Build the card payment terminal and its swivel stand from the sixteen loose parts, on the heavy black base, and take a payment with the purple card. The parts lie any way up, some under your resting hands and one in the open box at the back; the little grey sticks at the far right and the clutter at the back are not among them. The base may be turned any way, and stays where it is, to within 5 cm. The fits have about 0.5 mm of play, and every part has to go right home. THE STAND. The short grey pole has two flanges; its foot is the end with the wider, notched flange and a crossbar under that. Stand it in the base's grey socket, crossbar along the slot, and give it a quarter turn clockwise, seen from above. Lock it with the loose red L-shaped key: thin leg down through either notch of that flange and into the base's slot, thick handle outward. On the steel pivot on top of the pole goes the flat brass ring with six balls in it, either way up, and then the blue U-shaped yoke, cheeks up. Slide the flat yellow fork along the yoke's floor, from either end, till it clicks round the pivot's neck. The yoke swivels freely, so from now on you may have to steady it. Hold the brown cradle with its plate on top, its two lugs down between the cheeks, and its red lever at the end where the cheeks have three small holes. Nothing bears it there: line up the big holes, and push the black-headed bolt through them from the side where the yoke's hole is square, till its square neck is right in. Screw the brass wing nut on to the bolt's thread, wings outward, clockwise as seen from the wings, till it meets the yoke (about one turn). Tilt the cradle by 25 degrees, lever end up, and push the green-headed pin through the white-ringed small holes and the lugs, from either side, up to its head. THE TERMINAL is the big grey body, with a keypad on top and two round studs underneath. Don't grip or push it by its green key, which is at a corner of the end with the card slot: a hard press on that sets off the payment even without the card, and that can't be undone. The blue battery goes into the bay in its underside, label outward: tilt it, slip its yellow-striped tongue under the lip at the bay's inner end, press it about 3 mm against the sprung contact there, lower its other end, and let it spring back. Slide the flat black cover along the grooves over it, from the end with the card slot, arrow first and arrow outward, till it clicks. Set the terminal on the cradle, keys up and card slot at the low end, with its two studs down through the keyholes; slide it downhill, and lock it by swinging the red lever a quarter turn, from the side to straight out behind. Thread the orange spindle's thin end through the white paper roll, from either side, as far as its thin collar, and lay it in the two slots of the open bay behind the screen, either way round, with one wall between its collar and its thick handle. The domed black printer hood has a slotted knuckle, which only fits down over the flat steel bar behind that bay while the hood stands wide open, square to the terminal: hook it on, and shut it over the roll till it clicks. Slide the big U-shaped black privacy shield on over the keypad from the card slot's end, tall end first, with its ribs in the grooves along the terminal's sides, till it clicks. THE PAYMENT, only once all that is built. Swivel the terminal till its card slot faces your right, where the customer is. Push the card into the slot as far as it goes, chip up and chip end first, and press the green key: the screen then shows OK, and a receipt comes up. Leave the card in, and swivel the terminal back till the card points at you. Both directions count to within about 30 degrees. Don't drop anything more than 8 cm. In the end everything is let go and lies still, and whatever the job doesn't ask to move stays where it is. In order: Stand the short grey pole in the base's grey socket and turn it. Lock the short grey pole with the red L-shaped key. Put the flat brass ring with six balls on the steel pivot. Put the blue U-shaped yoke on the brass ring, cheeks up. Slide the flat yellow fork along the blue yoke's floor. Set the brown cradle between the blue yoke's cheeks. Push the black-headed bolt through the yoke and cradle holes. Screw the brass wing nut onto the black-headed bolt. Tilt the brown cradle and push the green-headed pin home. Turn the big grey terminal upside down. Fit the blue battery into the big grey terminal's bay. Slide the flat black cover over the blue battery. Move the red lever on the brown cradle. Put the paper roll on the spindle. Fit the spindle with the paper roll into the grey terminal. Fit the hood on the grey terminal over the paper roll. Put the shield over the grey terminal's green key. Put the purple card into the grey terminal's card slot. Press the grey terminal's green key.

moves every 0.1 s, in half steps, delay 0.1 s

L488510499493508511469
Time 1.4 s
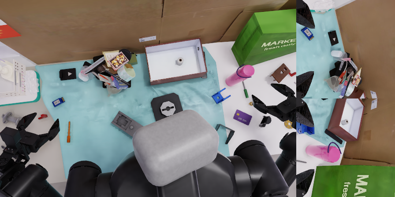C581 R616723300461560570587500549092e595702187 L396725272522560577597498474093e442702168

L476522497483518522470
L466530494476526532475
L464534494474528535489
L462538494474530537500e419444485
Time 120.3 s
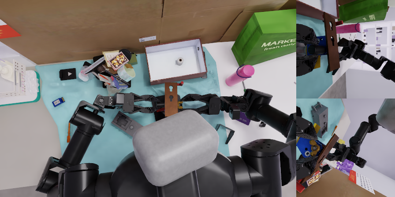C581 R533737282400500497497460592037e630684246 L513737282596526499498501400022e419707204

R499502488388500497490e533452492
R500500486388500497490e534452488
R498496484400500499490
R500500500500500500490
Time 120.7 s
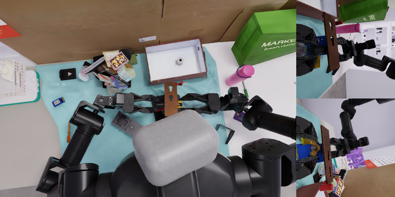C581 R533736283400500499499532595037e635676246 L513737282596526499498501400022e419707204

R500500500500500500490
R500502500478502499490
R500500498486500500490
hold
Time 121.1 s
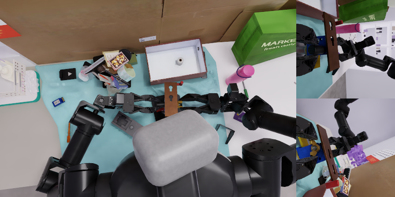C581 R533736283400500499499540592037e636674246 L513737282596526499498501400022e419707204

hold
hold
hold
R500500498500500500514 L500502498500500500514
R500500498500500500514 L500500498500500500513
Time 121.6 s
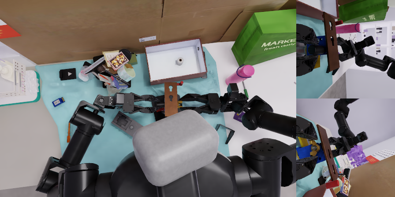C581 R533736283400500499499540592037e636674246 L513737282596526499498501400022e419707204

R500500498500500500513 L500502498500500500511
R500500500500500500506 L503504494498500500505
L503504494
L502502496
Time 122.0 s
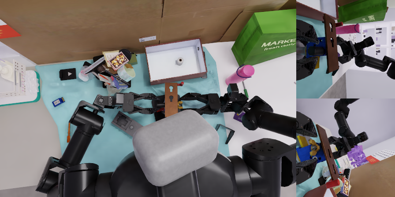C581 R533737283400500499499540592050e636674246 L513737283597526499499502400033e419707203

hold
hold
R534500502500502498500 L466490498
R568502502 L434480498496500500500
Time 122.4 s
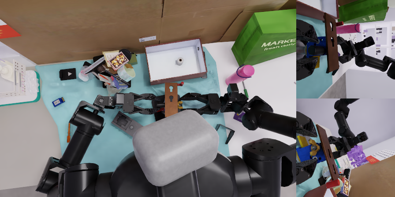C581 R534736282400500498498540592050e636673246 L513737282597526499499501400034e418706203

R598520509500520486500 L406468493478496499500
R605536512501534476500 L399456484460494497500
R594538503499534476500 L416460480454494499500
R575532498498528480500 L436468483452492499500e471472489
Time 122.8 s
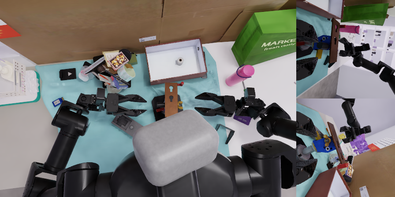C581 R553741285402511515518538591050e641666241 L496730280597522496501480402034e410700200

R558524501498524484478 L460474483450492496487e484484496
R552522500500522486478 L471478487450492494487
R554522500500524486483 L483482488450494496489
R562528501498526484494 L489486491452494497500
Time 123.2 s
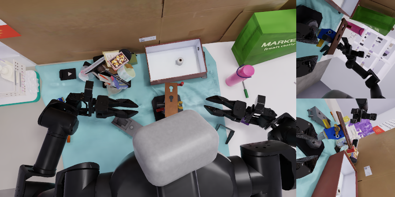C581 R565746287408522532538534586032e643660238 L489725275598517494504445416024e406696200

R560528501498524484500 L496490496462494498500
R554524500500520484500 L500496498470494499500
R572530504500528480500 L504496498470496497500
R592538508501538476500 L508498497470496497500
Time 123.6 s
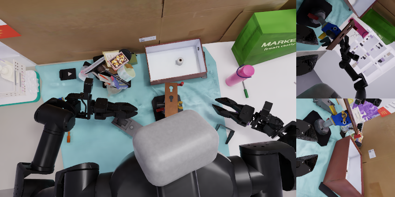C581 R578751288419532548557528577029e644657235 L488723273599513493505424435021e405696202

R602544502497540471500 L512500499470494497500
R602546502497542471500 L516500498470494497500
R606542506499542470500 L518500500470494497500
R602544504499542472500 L518500502470496495500
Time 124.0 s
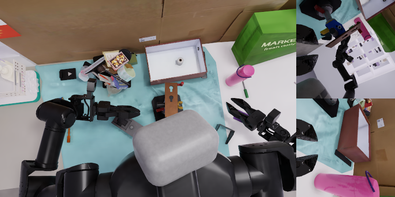C581 R599759291445546569582514556029e645655234 L491723272599509494505411454021e409699204

R604544504499542472500 L532506502462494494500
R602544504499542472500 L544510501454492495500
R588540504501536474500 L568514502451492492500e556538524
R576534503501532478500 L584522508451490492500e542526523
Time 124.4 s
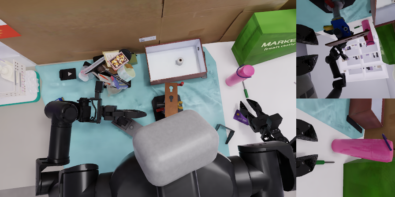C581 R621768292479554582596495528029e645657233 L499725271600505496504402482021e418706208

R540520501499518490500e499510488 L586534504452494495500
R510506499e501502488 L587536500457496493500
L550520500476498495500e505504509
L516508498492500499500e488494503
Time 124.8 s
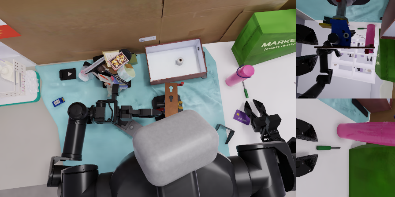C581 R628771293492555583598488517029e644659231 L515730272600500499500401511021e425710211

hold
hold
hold
hold
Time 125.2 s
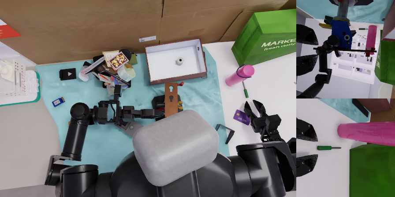C581 R628771292492555583598488517029e644659231 L516731272600500499500401513021e424710211

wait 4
R499508512 L514502500
R497516524 L530502499502502500500
R500516534 L541500497
R502516534 L539500496504504498500e488494515
R502516534 L539502496e480490520
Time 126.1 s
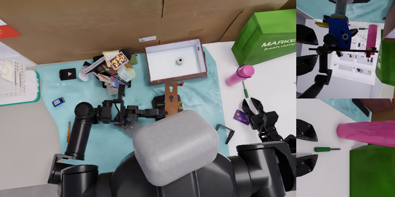C581 R627774296491556583598489518029e644662232 L521731272600499499500401511021e426711212

R500516534 L535506490504506502500
R501508522500500498470 L523502491500504500479
R503502508500500498470 L510500499500502500479
R506500503500500498479 L502500500500500500486
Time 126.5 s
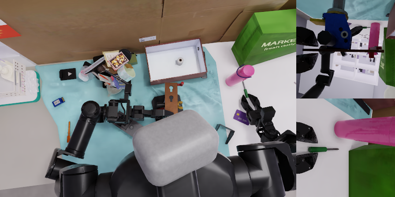C581 R627777301492556583598488518017e643664232 L527732271600500496500400510009e425710215

R504498502500500500488 L500500500500500500495
R504498502500500500488 L500500500500500500495
R504498500502500498488 L500502500500500500495
hold
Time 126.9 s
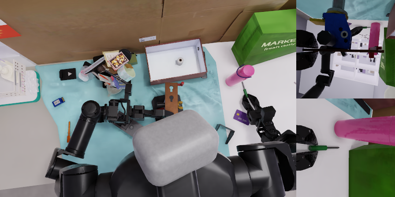C581 R627777301492556583598488518013e643664232 L527732271600500496500400510005e425710215

hold
hold
hold
L500506498512500499495
L500510496524500499495
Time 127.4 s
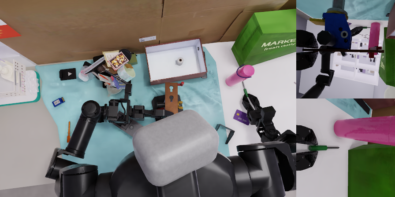C581 R627777302492555583598488518013e643664232 L527732271600500496500400508005e425710215

L500510496524500501495
L500510498522498503495e479490492
L500510496522498503495e477488491
L499510494522500503495
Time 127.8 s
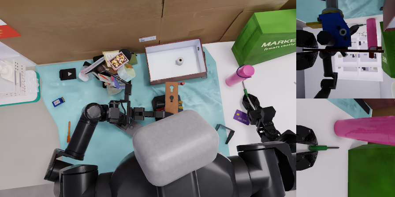C581 R627777301492555583598487518013e643664232 L527734271600500497500400491005e424710213

L498508496518502500495
L498508498516500500495
L500508498516500500495
L500508496516500500495
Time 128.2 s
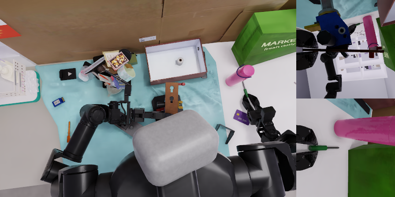C581 R627777301492555583598487518013e643664232 L527735270600501497500402478005e421708212

L500508498516500500495
L498508498514500502495
L498508498514500502495
L498508498516502500495
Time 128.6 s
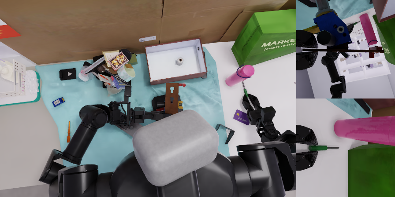C581 R627777301492555583598487518013e643664232 L527737270600501497500405468005e420708210

L500508498516502500495
L500508498516500500495
L500508498514500500495
L498504498508500501495
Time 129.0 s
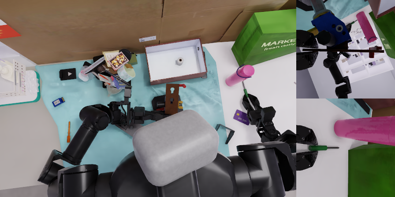C581 R627777301492555583598487518013e643664232 L527738270600501496499410457005e419707210

hold
hold
hold
hold
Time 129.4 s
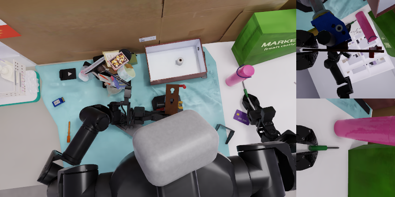C581 R627777301492555583598487518013e643663232 L527738270600501496499411455005e419707209

R502466498 L500500500498500500495
R503432494498498498490
R517418460498494482490 L500498500496500500495
R529424423496490465490
R532434397495486457490
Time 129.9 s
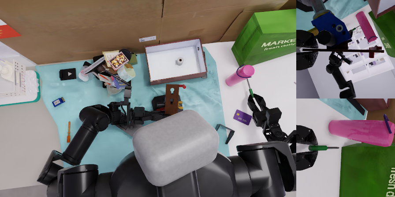C581 R630764297495555583595478520013e645651234 L527738269600501496499410456005e419707209

R530434399497486455490
R493440423504476462490
R457442451512466467490
R421452489518460480490
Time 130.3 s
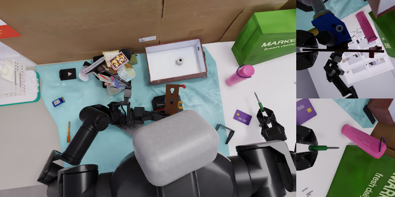C581 R632750280499554584580450533013e646637235 L527738270600501496499410457005e419707209

R398462514521456490490
R389464534525454495490
R387464537525454495490
R387464537525454495490
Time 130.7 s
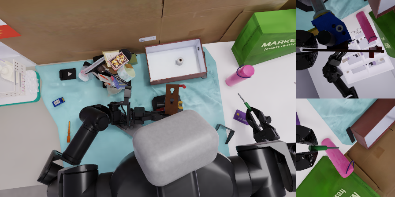C581 R612743281475543587562438548013e646635236 L527738270600501496499410457005e419707209

R385464537527452495490
R387462537527454495490e498506516
R385462539527454497490e498506516
R384472529523452497490
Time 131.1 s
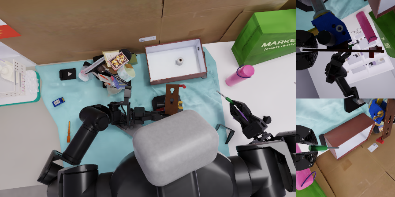C581 R589736287448529580542427554013e645637237 L527738270600501496499410457005e419707209

R388480527523452495490
R393502518523452491490
R398524508521452488490
R415536500515458490490
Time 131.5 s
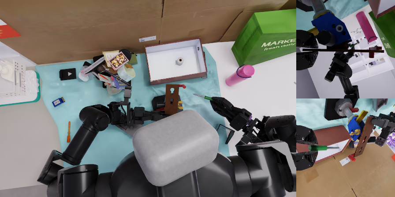C581 R566736289424523560518418554013e645642238 L527738270600501496499410457005e419707209

R427534502513464491490
R461518506509482495490
R489500511506496499490
R501498506
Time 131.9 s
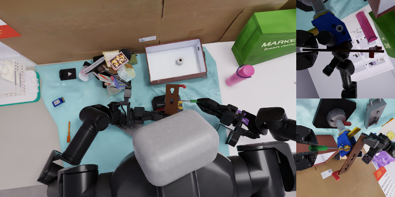C581 R554742288414523545503414550013e645652238 L527738270600501496499410457005e419707209

R499498506
R501498506
R501498506
R500498504
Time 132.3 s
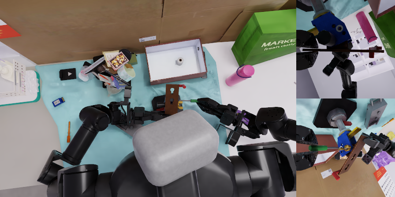C581 R554742288414523545503413550013e645652238 L527738270600501496499410457005e419707209

hold
hold
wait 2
R492498501500500498490
R482498500501502494490
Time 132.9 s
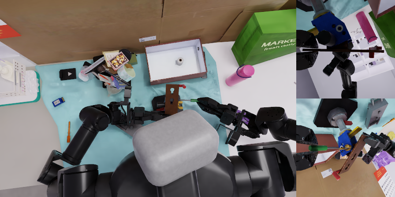C581 R554742289414524546502413549013e645652238 L527738270600501496499410457005e419707209

R486496498
R493496493
R501502494
R500504496
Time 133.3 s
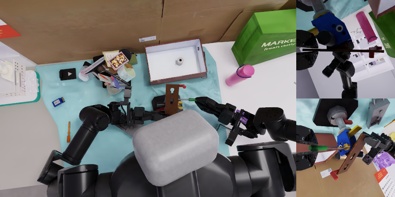C581 R552741289415525547501412548013e645651238 L527738270600501496499410457005e419707209

R500504496
R500504496
R500502496
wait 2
R496500500
R494500499
R492500499
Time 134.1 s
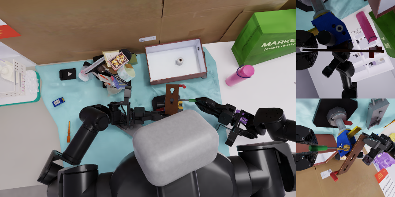C581 R552742289415526546501413549013e645651238 L527738270600501496499410457005e419707209

R490500501
R490498501
R490498501
R490498501
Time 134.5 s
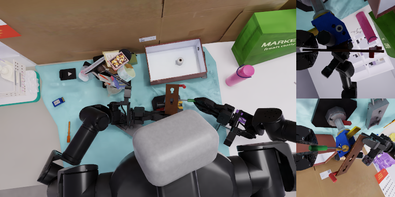C581 R551742288415526546501413549013e645652238 L527738270600501496499410457005e419707209

R490498501
R490498501500500502490
R490498501500500504490
R492498501
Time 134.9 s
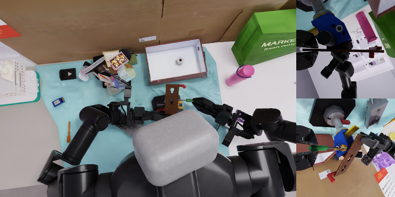C581 R549742288415525547502413549013e645653238 L527738270600501496499410457005e419707209

R492498501
R492498501
R490496503
R488496503
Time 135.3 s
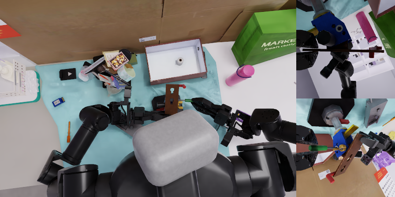C581 R548742288415524547502413550013e645654237 L527738270600501496499410457005e419707209

R488496501
R490496501
R490496501
R490496501
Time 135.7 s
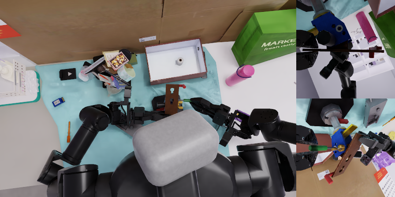C581 R546742288415524547502413550013e645654237 L527738270600501496499410457005e419707209

R488496501
R488496501
R488496501502502502490
R490496503
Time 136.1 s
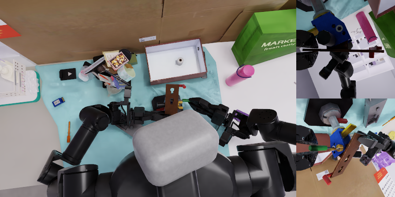C581 R545742288415524547503413549013e644655237 L527738270600501496499410457005e419707209

R490496501
R490496501
R490496501
R490496501
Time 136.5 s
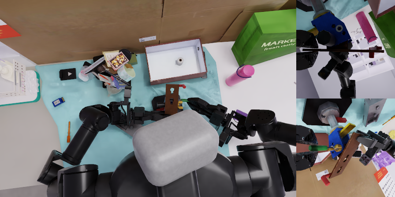C581 R543742288415524548503413549013e644656237 L527738270600501496499410457005e419707209

R490496501
R488496503
R488496503
R490496501
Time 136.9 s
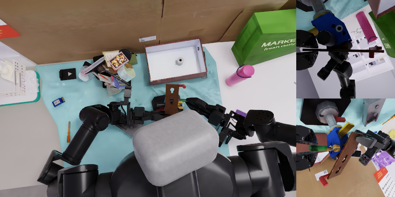C581 R542742288415524548504413549013e644657237 L527738270600501496499410457005e419707209

R490496501
R490496501
R488496501
R500500500
